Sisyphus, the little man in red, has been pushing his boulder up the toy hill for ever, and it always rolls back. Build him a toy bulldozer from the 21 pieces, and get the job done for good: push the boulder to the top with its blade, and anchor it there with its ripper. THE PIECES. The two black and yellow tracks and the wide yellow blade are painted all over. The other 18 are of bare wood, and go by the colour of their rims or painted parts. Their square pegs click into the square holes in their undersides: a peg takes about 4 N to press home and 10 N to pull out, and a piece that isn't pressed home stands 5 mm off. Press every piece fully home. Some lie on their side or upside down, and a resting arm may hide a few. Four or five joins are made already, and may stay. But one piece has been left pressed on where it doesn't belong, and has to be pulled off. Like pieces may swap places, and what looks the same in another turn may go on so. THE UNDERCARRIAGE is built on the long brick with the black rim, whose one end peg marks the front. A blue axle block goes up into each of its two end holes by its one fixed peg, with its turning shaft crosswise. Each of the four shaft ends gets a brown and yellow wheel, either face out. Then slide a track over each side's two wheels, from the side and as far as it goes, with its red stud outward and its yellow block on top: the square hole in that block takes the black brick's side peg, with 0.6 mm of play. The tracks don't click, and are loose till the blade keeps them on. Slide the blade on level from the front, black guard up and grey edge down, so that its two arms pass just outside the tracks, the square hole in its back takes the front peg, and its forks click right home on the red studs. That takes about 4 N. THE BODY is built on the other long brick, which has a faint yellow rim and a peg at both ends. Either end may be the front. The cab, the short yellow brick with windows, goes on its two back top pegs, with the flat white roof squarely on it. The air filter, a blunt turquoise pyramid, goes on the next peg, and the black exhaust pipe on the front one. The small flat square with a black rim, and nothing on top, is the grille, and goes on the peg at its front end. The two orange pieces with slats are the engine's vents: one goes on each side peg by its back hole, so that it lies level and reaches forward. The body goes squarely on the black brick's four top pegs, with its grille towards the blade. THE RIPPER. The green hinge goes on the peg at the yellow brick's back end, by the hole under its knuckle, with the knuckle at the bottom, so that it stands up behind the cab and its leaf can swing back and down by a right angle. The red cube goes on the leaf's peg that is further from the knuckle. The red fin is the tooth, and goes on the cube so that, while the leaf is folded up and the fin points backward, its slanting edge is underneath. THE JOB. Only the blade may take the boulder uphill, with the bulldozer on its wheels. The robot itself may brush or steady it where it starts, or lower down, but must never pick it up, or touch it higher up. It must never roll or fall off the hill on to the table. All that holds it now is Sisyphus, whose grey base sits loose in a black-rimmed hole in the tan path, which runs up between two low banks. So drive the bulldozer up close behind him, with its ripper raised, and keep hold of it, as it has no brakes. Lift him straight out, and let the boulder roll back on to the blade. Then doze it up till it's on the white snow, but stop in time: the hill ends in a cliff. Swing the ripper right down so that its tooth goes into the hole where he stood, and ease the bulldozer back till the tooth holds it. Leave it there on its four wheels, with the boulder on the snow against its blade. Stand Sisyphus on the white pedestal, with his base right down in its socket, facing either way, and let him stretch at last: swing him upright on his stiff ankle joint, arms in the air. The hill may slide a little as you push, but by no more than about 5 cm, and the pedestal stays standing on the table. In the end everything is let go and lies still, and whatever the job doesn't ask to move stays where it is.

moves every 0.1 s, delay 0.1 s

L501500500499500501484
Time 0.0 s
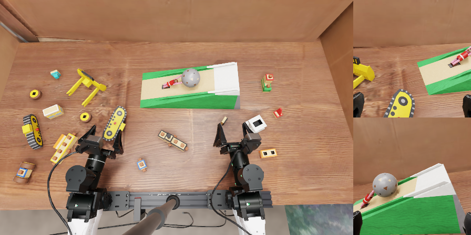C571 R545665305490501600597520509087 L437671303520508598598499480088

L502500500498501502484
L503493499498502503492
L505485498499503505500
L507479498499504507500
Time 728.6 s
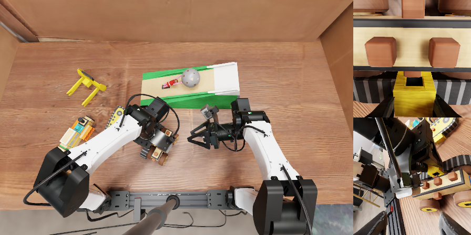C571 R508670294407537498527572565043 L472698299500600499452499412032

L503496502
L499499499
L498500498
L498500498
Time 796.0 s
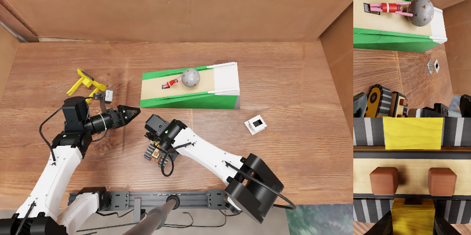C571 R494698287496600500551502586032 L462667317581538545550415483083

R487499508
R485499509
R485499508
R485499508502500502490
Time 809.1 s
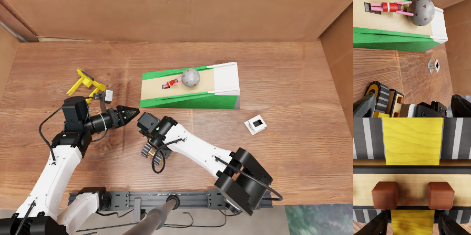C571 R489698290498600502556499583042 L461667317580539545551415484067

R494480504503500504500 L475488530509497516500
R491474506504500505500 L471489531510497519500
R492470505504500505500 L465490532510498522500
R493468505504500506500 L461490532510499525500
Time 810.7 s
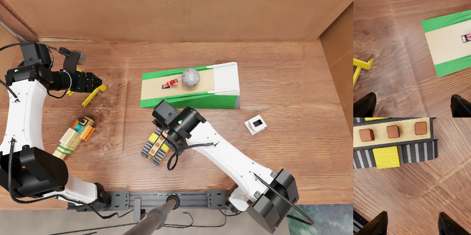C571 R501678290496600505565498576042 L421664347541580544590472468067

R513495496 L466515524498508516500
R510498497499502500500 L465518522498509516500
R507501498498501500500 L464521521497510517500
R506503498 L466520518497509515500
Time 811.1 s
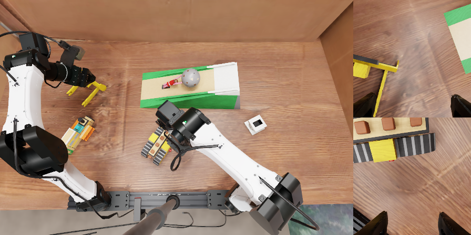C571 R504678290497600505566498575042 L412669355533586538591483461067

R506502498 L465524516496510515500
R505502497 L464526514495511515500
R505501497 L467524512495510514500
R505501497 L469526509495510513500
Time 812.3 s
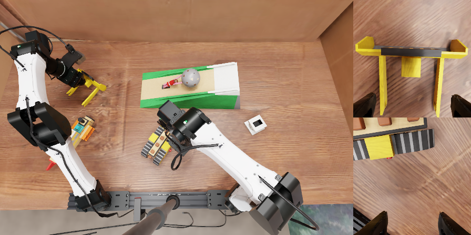C571 R505678290498600504567499574042 L394688362517596522582498443067

R502499498 L495512503
R502499499 L496513502
R501498499 L498514498
R500498499 L499515495496500500500
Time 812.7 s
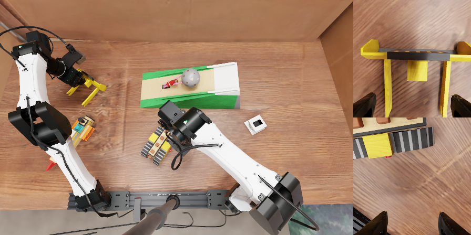C571 R505679290498600504567499574042 L393689364515596524582501442067

R500498499 L499513495496500500500
R500498499 L499511496497500500500
R500498499 L499511496497500500500
R500498499 L499511496496500500500
R500498499 L499511496497500500500
R499498499 L499511497497500500500
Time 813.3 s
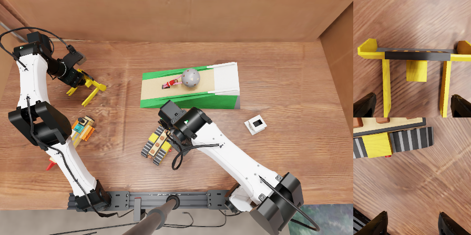C571 R505679290498600504567499574042 L393690364515596523582501442067

L499511496497500500500
L499511496497500500500
L499511496497500500500
L499511496497500500500
L499511496497500500500
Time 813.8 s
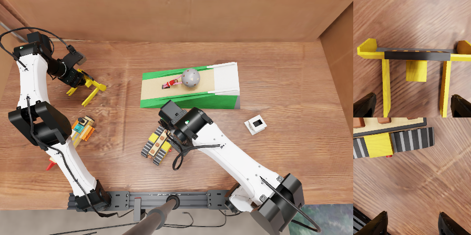C571 R505678289497600504567499574042 L393690364516596523582500442067

L499509497
L499507498
L499505499
L499504499
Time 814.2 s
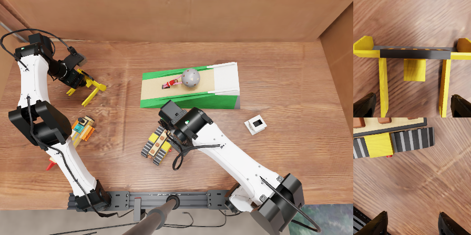C571 R505678289497600503567499574042 L393692363516596521582500442067

L499503500
L499502500
L499502500
hold
hold
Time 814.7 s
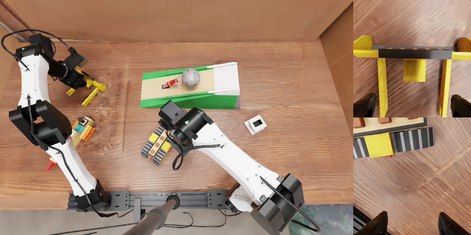C571 R505678289497600503567499574042 L393693363516597521582499442067

hold
hold
hold
hold
L499498500
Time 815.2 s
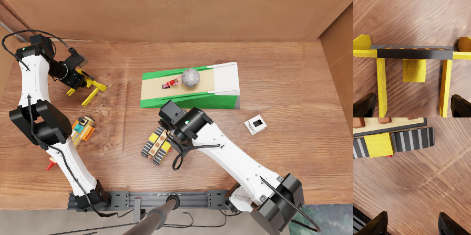C571 R505678289497600503567499574042 L393693363516597520582499442067

L500498500
L500500501
L501503502
L502508503
L503512503
L505520501
L507523500
L507519500
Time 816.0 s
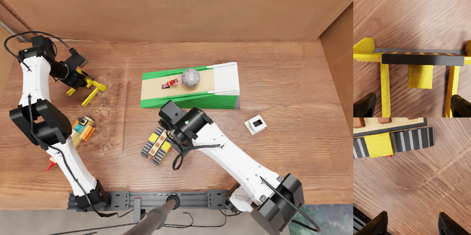C571 R505678289497600503567499574042 L392696365515596522582501442067

L507517500
L507515501
L508515501
L508512499
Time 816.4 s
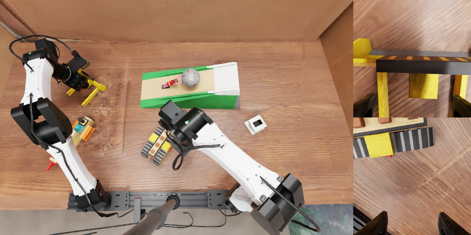C571 R505678289497600503567499574042 L392700365515596522582501442067

L509512500
L509512501
L509513501
L510514501
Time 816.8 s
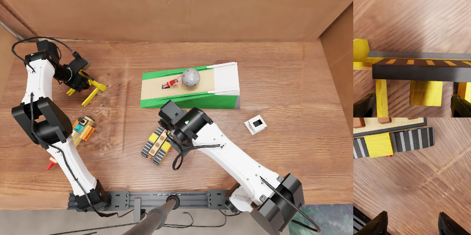C571 R505678289497600503567499574042 L392703365514596522582501442067

L510511500
L510508500
L509506499
L509505500
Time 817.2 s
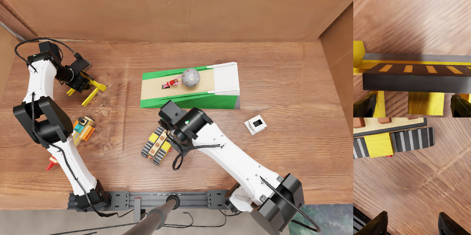C571 R505678289497600503567499574042 L392705366515597522582501442067

L509505499
L509504500
L509504500
L509504500
L509504500
L508504500
L509504500
L508504500
L508504500
L508504500
L512505500499501498500
L516506500
L517506500498501498500
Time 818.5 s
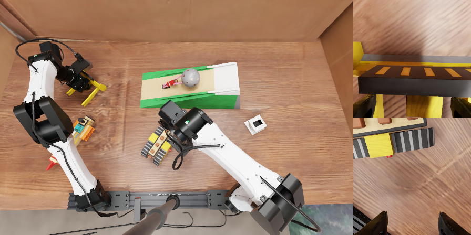C571 R505678289497600504567499574042 L393705366515597521581500442067

L515504499
L511501500
L507502499
L503500499
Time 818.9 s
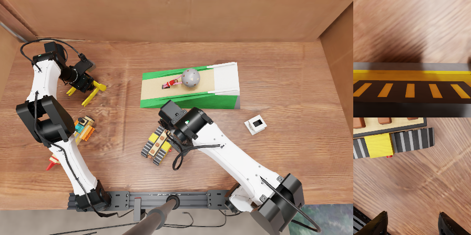C571 R505678289497600504567499574042 L396706366516597520581499441067

L500499499500499500500
L498498499
L498499499
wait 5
L500499500500500500460
L500498500500500500460
L500498500500500500460
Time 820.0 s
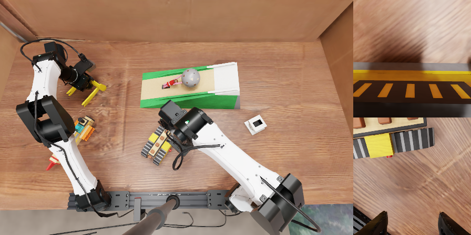C571 R505678289497600504567499574042 L396706366515597520581499441037

L500499500500500500473
L500499500500500500475
L500498500500500500475
L500498500500500500475
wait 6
L500498501
L500498501
L499493503502500500490
L499488505
L499479506504500501490
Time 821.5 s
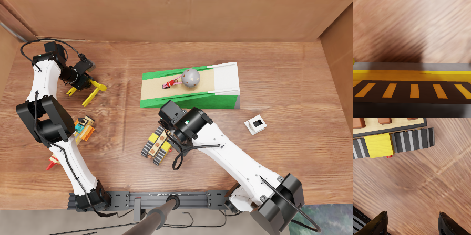C571 R505678289497600504567499574042 L396706366516597520581499441026

L498471508506500502490
L503465505506500501490
L507454505506499502490
L518452500506499502490
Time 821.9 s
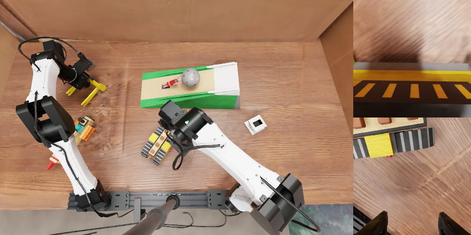C571 R505678289497600504567499574042 L396704365516597518581498441026

L528450497508498502490
L535454492507498502490
L538462486505498501490
L537471480504497501490
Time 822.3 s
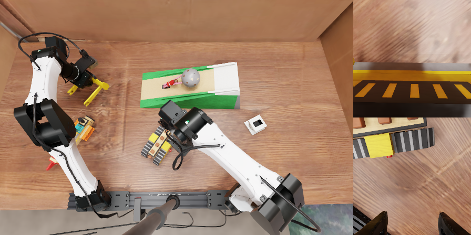C571 R505678289497600504567499574042 L403695362515597520582499442026

L534477478502496500490
L533478475503496500490
L533477474504496501490
L532478473504496501490
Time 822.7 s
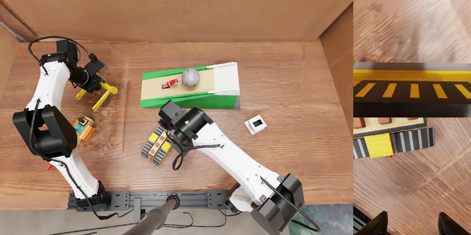C571 R505678289497600504567499574042 L414693354515597519583498444026

L531480472504496501490
L529483470504496500490
L526486469504496500490
L525488468504496500490
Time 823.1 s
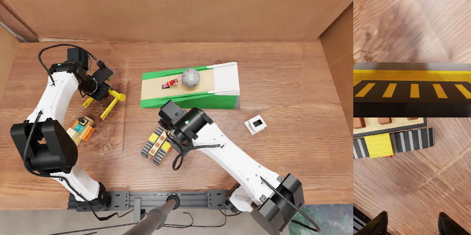C571 R505678289497600504567499574042 L424691344514597519584499446026

L525490466504496500490
L523492466504496500490
L521495465504496500490
L519498464504496500490
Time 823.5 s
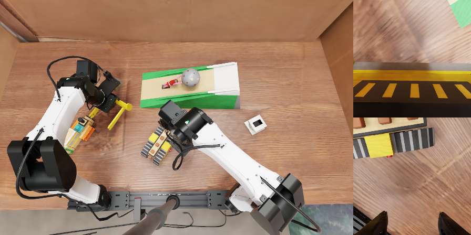C571 R505678289497600504567499574042 L432691333513597520585499447026

L517499464503496500490
L515505466503496500490
L513510468504496500490
L511512469503496500490
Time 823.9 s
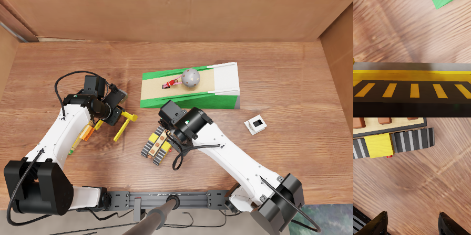C571 R505678289497600504567499574042 L437693321513597521586499449026

L507506479503497500490
L504507491503498500490
L502511498503498500490
L502514496
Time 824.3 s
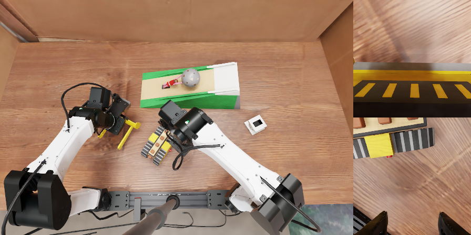C571 R505678289497600504567499574042 L440698315513597522587499452026

L502515494
L502512495
L501512495
L501512496499500501490
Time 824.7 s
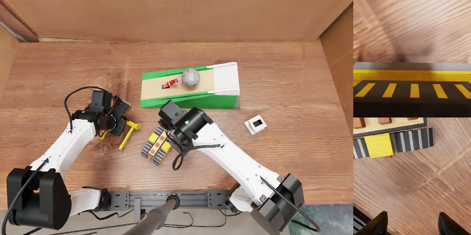C571 R505678289497600504567499574042 L440701315513596524588500452026

L501513495
L501511495
L501511495499501501490
L502510495
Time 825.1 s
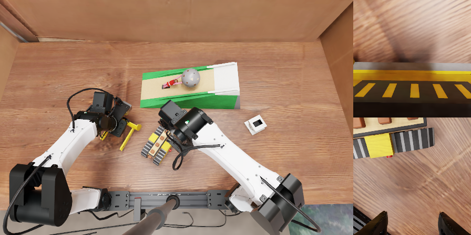C571 R505678289497600504567499574042 L439704315513597523588500452026

L502509495
L502506495
L501504496
L501504497
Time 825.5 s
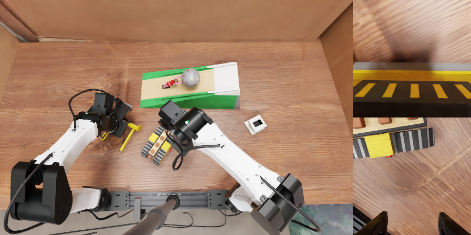C571 R505678289497600504567499574042 L440705314512597522588500452026

L501504497
L501503497
L501503496
L501503497
L501503497
L501503497
L502503497
L501503497
L501502497
L501502497
L501502497
L501502498
L501501498
L501501498
L501501498
L501501498
L501501498
hold
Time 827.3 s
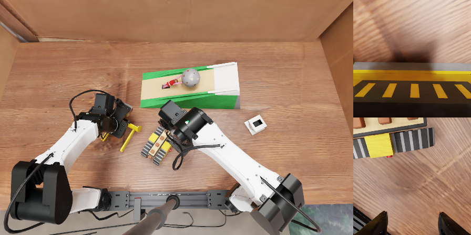C571 R505678289497600504567499574042 L440706314512597522588500452026

hold
hold
R497497503500502500529 L500500499499500500521
R495494505501504501529 L500500499499500500521
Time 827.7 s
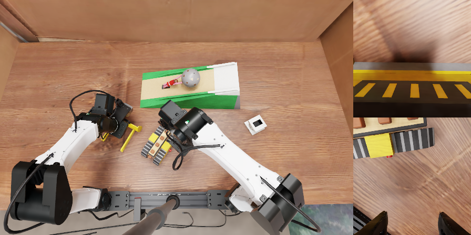C571 R505678289497600504567499574049 L440706314512597522588500452027

R492493508500508502514 L500493502501500500517
R492496507498512502500 L500486505503500500500
R491499507496515502500 L500480505504500500500
R492500506495518502500 L499474506505500499500
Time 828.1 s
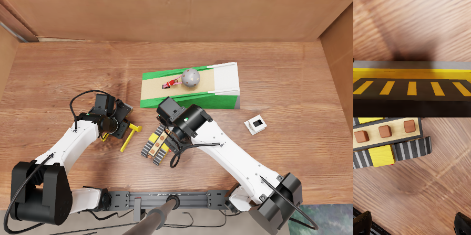C571 R503675292495600505571500570070 L440706313512597522588500452045

R491500507494521501500 L499470506505499499500
R491501508494524501500 L498468507505499499500
R490501509494525502500 L498465510506499499500
R491501509493526502500 L497465510506499499500
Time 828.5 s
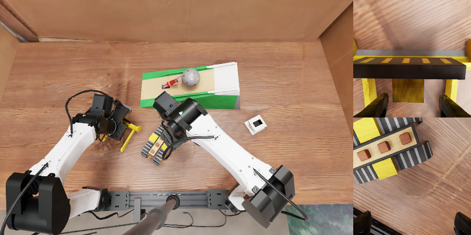C571 R500675294494600502583504556070 L439701311512597521587500452045

R491501509493526501500 L497467510506499499500
R491502509493526501500 L498469509506500499500
R491503509492526501500 L498473509506500499500
R491502509492526501500 L497475510505499499500
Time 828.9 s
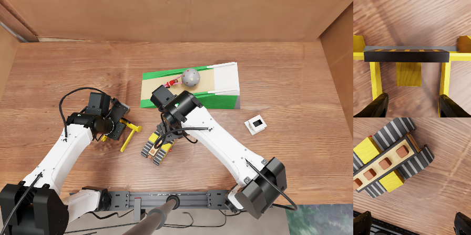C571 R497674297492600498594508534070 L439695310512597522587501451045

R491503509492526500500 L497486507502499499500
R491503509493525500500 L497495505500499499500
R491504509493525500500 L497496505
R492504509492526499500 L496496505
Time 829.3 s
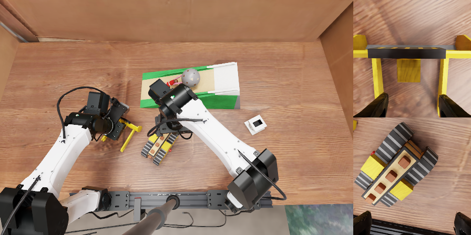C571 R493674299490599493599511511070 L439694309512597522587501451045

R492504509492526499500 L496496505
R492505510492526499500 L496496505
R492505510492526499500 L497496505
R493505510491526499500 L497496505
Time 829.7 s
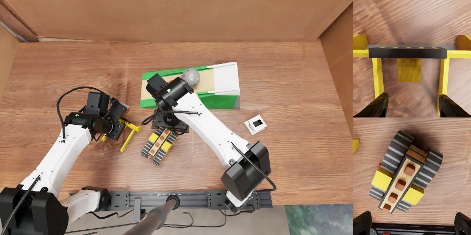C571 R490675302488599490599511487070 L439694310511597522588501452045

R493506510491525498500 L498496504
R493506510491525498500 L499496504
R493507509492523498500 L499496504
R494507508492522498500 L499496505
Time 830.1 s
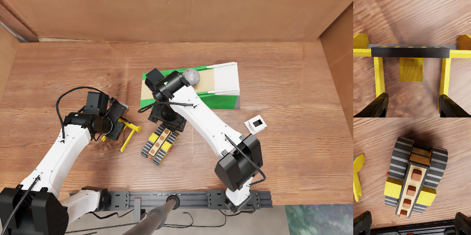C571 R488675305486598485593508464070 L439694310511597522588501452045

R496512504493518498500 L499496504
R498516501494513498500 L499496504
R499518499495510498500 L499496504
R501519498495507497500 L499496505
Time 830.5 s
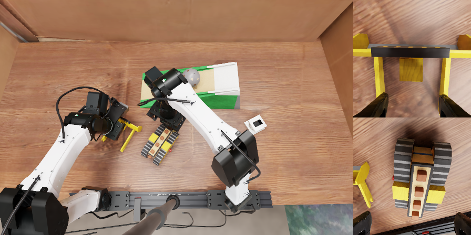C571 R486676306484597483587506450070 L439694310511597522588501452045

R504521495495505496500 L499496505
R504521494495503497500 L499495505
R504521493495502497500 L500495505
R504519494496502497500 L500495505
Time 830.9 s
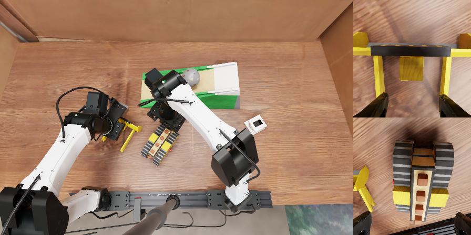C571 R486679306484597482585504447070 L438694309511597521588500452045

R503516494496502497500 L500494506
R504515494496502497500 L500494506
R504513495496501497500 L500494506
R504512495496501497500 L500494506
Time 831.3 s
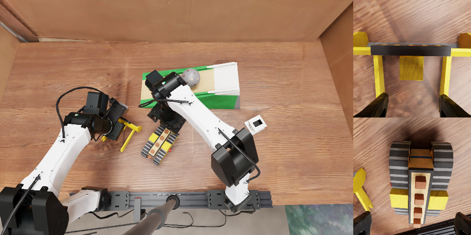C571 R486681306484597481584503446070 L438694309511597521588500452045

R503511496497501497500 L500494506
R503512496497501498500 L500496505
R503511496497501498500 L501498502
R503511496497501497500
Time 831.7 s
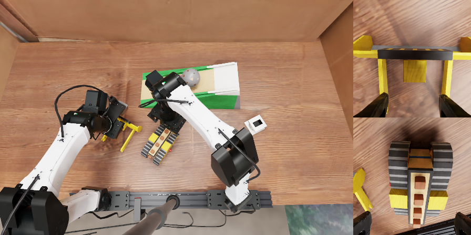C571 R486681306484597481584503446070 L438693311511597523588501452045

R503511496497501497500
R503511496497501498500
R503511496497501498500
R503511496497501497500
R503511496497501497500
R503511496497501498500
R503511497497501498500
R503511496498501498500
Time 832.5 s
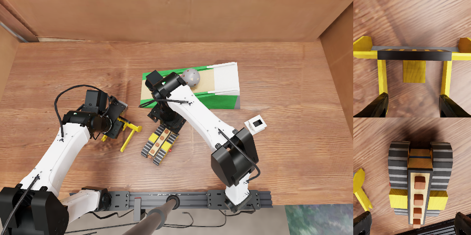C571 R486681306484597481584503446070 L438693311512597523588500452045

R502512494
R502515493498501499500
R502516492
R501519490
